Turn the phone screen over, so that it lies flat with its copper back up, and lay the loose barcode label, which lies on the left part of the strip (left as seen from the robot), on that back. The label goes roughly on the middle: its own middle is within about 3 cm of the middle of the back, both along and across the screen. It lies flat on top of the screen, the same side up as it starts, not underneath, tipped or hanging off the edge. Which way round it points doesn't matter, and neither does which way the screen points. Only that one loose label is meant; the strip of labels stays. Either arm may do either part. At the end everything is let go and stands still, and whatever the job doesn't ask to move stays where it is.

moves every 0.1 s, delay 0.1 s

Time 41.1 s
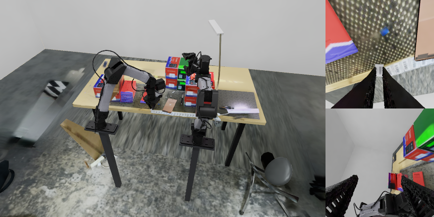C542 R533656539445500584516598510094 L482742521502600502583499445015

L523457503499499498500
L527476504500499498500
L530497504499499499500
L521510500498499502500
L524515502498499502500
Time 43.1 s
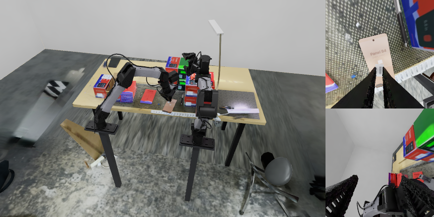C542 R533656539445500584516598510094 L513736534520598509582489444015

L504530495
L504527495
L505524496
L505521496
L504520495
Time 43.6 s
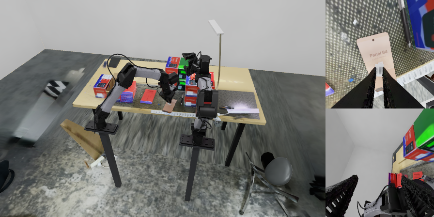C542 R533656539445500584516598510094 L513739534520597509582488444015

L504521495
L504520495
L503521495
L503520495
L503520495
L503520495
L503520495
L503520495
L503520495
L503520495
L503520495
L503518495
L502511497
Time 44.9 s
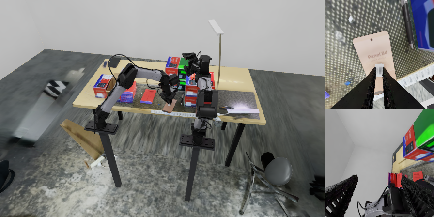C542 R533656539445500584516598510094 L514742533519598509582489444015

L501506499
L499506499
L499506499
L499506499
L499506499
L499506499
L499506499
L499506499
L499506499
L499502499
L498498499
L498498500499500501514
L498498500499500501505
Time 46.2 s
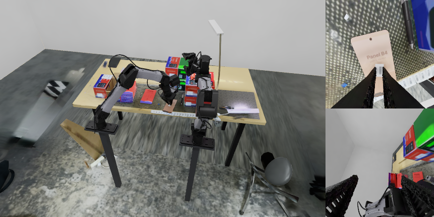C542 R533656539445500584516598510094 L515743533520598509583488445017

L498498500
L497498500499500502495
L497498500
L497498500
L497498500
L498496501500500501505
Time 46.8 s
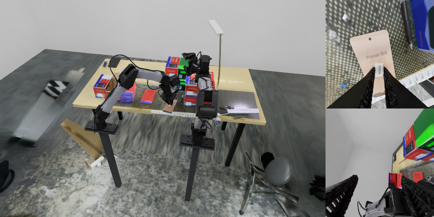C542 R533656539445500584516598510094 L515743532520598509582488445020

L497494500500500501505
L497481500499500501508
L497468501499500501506
L491453498501500498512
L485443495503500494509
